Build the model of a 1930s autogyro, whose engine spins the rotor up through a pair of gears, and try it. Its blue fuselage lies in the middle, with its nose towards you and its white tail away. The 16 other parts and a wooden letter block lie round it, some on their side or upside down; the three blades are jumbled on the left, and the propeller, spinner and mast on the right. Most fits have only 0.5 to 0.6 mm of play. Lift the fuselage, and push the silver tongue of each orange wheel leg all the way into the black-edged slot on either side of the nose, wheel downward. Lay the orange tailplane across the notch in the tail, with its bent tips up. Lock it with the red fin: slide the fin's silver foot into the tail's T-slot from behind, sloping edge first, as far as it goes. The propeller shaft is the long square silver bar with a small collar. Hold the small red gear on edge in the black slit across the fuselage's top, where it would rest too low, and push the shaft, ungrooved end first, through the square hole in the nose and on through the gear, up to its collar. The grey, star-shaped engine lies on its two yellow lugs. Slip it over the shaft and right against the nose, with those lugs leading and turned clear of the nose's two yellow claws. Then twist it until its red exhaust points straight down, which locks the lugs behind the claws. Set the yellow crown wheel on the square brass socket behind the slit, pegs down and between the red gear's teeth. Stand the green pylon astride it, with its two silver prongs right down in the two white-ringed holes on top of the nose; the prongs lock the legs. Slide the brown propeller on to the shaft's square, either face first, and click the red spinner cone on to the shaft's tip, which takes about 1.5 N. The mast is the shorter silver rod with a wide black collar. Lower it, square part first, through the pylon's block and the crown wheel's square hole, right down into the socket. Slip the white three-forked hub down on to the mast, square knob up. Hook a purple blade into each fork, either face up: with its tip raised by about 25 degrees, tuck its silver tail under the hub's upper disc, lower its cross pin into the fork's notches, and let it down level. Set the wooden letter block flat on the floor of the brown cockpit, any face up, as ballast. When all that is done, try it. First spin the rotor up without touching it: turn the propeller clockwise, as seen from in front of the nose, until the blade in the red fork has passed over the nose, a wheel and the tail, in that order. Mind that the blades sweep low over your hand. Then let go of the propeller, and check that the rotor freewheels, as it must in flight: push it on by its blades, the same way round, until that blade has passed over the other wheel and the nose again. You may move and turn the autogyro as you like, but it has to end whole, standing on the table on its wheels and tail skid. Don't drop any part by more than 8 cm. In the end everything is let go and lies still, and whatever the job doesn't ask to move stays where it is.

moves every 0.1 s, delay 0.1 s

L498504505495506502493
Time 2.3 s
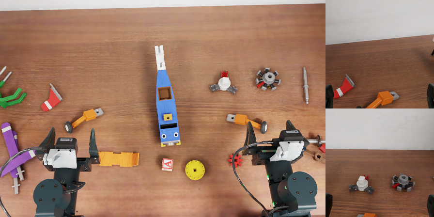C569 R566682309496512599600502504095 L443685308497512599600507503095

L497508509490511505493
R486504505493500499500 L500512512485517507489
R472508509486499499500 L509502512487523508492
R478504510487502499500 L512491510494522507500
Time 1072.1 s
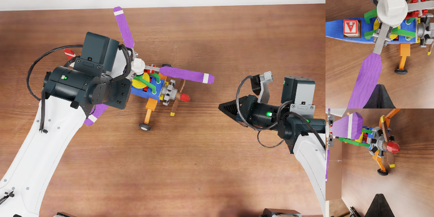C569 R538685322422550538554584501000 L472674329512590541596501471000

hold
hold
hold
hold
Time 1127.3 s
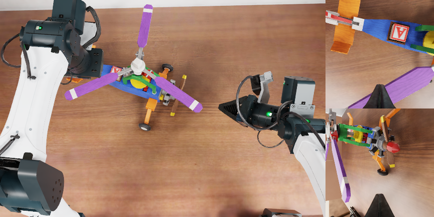C569 R538685322422550538554584501000 L454675342501596527600501493000

L497523510
L499528504
L501522491498500501500
L503515484
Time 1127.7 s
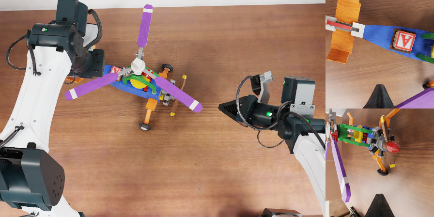C569 R538685322422550538554584501000 L453683345501596527600501493000

L507504475500502500500
L510491471504503500500
L517483470506506500500
L521484470505507500500
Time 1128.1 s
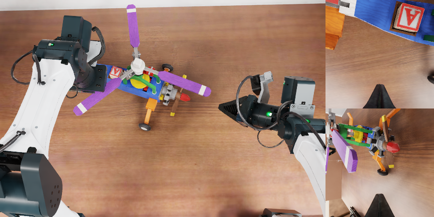C569 R538685322422550538554584501000 L454689337501597522600501492000

L523488472504508500500
L523491475503508500500
L521491481503508500500
L518490485503506500500
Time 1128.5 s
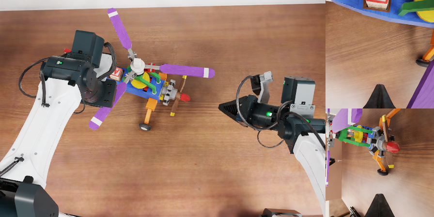C569 R538685322422550538554584501000 L461688328503597523598501483000

L515490488503506500500
L515491488503506500500
L516490489503506499500
L516490489503506499500
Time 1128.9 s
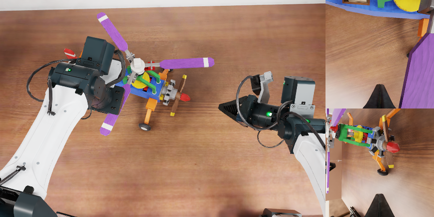C569 R538685322422550538554584501000 L466688324505597523597501476000

L514480491503505499500
L512471492503504500500
L508460496504503499500
L507449503507502498500
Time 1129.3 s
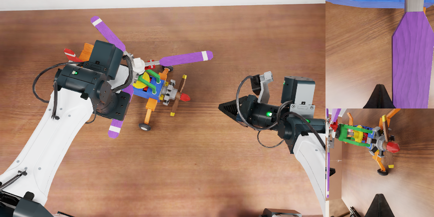C569 R538685322422550538554584501000 L469686320505598520596501471000

L504459504507501498500
L504473504506501499500
L504483501504501499500
L504485501504501499500
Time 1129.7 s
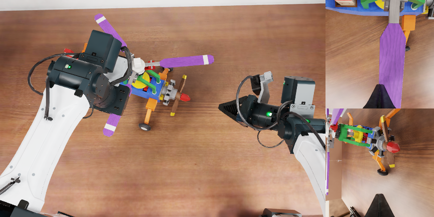C569 R538685322422550538554584501000 L470678321506597522596501471000

L504485501504501499500
L504485501504501499500
L503488501504500499500
L501491500
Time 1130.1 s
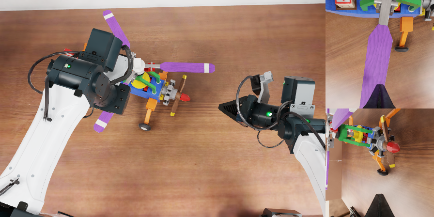C569 R538685322422550538554584501000 L471676322506597524595501470000

L500494500
L499496500
hold
hold
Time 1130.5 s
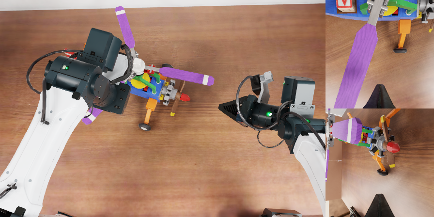C569 R538685322422550538554584501000 L471674321507596526595501470000

hold
hold
hold
hold
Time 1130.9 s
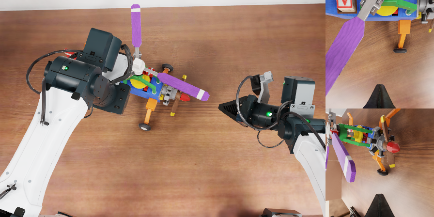C569 R538685322422550538554584501000 L471674321507596526595501470000

hold
hold
hold
hold
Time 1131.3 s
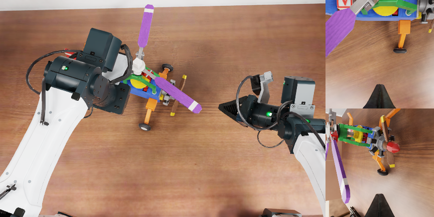C569 R538685322422550538554584501000 L471674321507596526596501470000

hold
hold
hold
L488490514500496500500
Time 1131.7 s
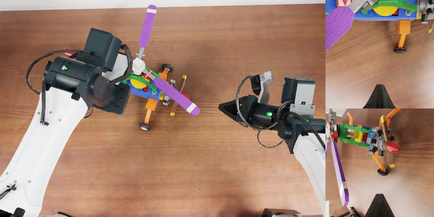C569 R538685322422550538554584501000 L471674321507596526596501470000

L477479527500492500500
L470484538500489500500
L472499537499489500500
L476511529497492501500
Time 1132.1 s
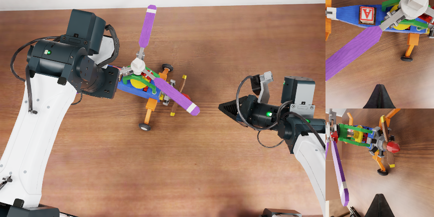C569 R538685322422550538554584501000 L463668330505595529598501482000

L482511521497494501500
L485511518498495501500
L488512516498496500500
L489513515498497500500
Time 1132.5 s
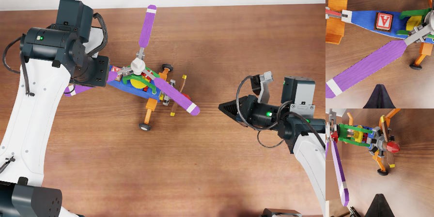C569 R538685322422550538554584501000 L459670335503596528599501487000

L491513515499497500500
L492512513
L493512512499498500500
L492514510497498501500
